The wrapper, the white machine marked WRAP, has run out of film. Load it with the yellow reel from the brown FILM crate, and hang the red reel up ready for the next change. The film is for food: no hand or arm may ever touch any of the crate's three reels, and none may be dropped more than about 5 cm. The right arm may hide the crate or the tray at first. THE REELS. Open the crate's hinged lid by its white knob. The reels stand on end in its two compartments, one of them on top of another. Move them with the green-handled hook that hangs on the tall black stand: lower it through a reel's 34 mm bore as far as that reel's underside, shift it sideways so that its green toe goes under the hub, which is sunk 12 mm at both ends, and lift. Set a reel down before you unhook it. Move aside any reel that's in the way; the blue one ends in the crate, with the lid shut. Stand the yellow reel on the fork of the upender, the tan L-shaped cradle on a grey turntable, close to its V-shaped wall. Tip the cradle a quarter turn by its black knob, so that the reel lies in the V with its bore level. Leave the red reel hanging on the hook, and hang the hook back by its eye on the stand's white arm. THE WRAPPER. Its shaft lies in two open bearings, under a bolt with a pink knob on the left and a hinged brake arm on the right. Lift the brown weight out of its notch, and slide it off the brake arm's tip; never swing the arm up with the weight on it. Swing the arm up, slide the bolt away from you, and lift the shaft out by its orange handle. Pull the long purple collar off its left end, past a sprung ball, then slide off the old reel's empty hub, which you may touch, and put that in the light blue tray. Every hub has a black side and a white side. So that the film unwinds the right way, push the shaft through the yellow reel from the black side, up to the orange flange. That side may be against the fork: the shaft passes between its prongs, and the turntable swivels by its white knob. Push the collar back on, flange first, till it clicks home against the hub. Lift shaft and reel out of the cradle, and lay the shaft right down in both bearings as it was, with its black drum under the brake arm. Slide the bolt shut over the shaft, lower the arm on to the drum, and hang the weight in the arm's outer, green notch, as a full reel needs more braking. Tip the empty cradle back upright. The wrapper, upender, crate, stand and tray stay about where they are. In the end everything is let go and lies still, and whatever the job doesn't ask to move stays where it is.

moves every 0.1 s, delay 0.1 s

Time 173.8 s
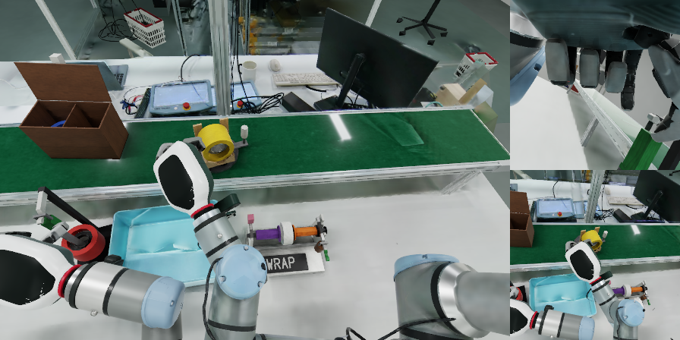C555 R461634353481564575475423559039 L389638301463550578409496460041

R569464499507473486500
R575465491506473485500
R566472487504478487500
R547480488503485490500
R529488491501491494500
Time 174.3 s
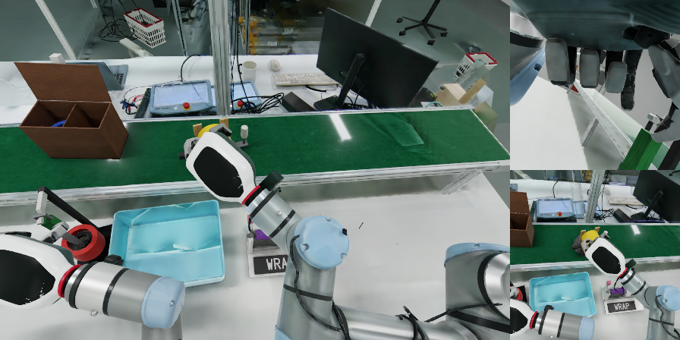C555 R479625353471562573452425545039 L389638301463550578409496460041

R516493495501495497500
R508496497
R504497499
R502497500
R500497500
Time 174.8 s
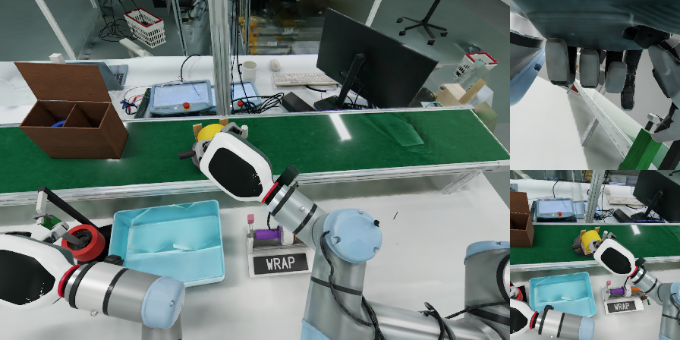C555 R485623351469563571446426541039 L389638301463550578409496460041

R499498500
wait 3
R500500502501499499500
R501500506503497497500
R504500513506493494500
R509502520510488491500
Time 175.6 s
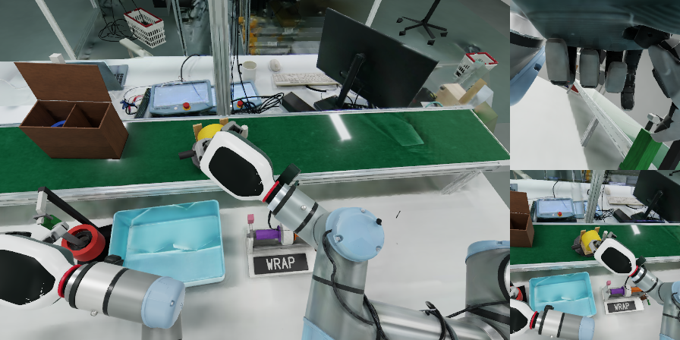C555 R485622351468562572446426540039 L389638301463550578409496460041

R516504527513484487500
R524506531516480484500
R533508533518478481500
R543511533520477479500
R552514531520477478500
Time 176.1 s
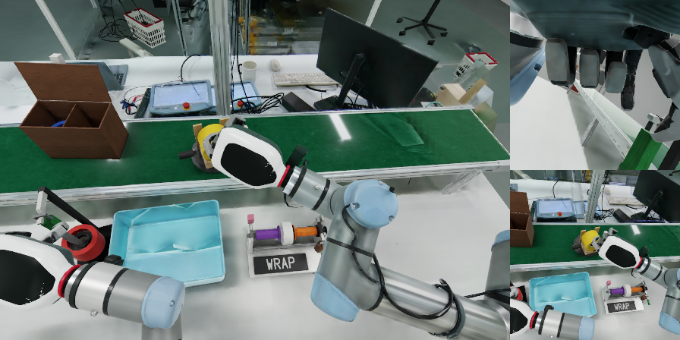C555 R489622359463556574431430519039 L389638301463550578409496460041

R558516528519478478500
R560516524517480480500
R555515519514484483500
R545513514510488487500
R531509509506492491500
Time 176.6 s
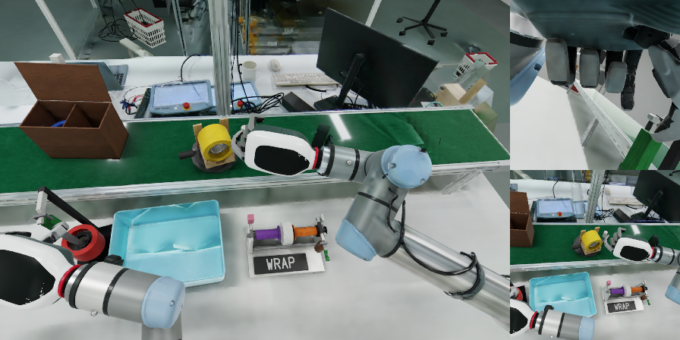C555 R505626367458550576417445490039 L389638301463550578409496460041

R519507505503496494500
R511505503502498497500
R506504501
R504503501
R503502501
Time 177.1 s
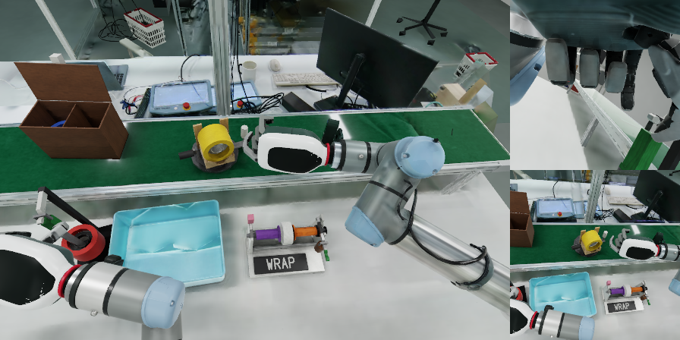C555 R510627369457549576415451483039 L389638301463550578409496460041

R502502501
R501501500
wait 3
R498502502501499498500
R494508507504496493500
R488516514508491487500
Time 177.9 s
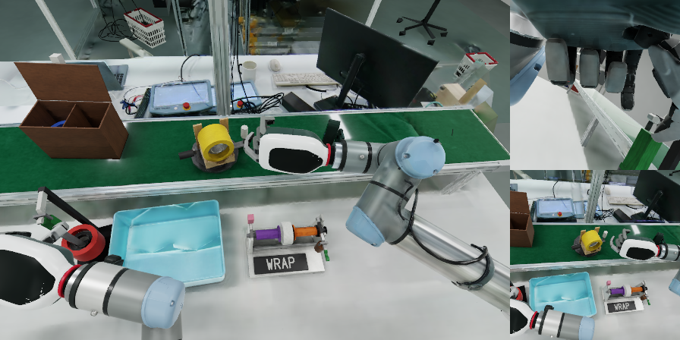C555 R511628369457549576414452483039 L389638301463550578409496460041

R483522522513485480500
R480525527516479475500
R481523528518475472500
R484518527517472472500
R488511522515472474500
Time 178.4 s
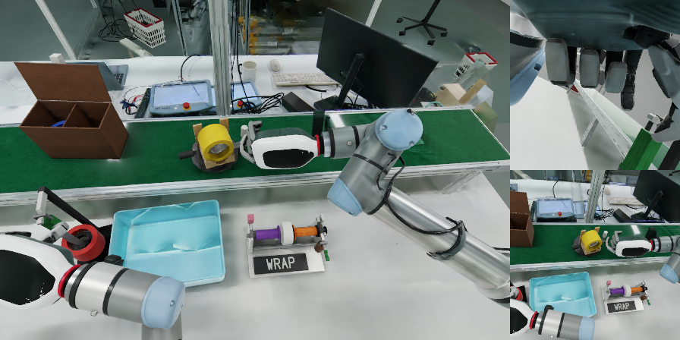C555 R506635375455548575411474464039 L389638301463550578409496460041

R492504517512474478500
R496500511509479483500
R498497506506486489500
R499497503503492494500
R499497502502496497500
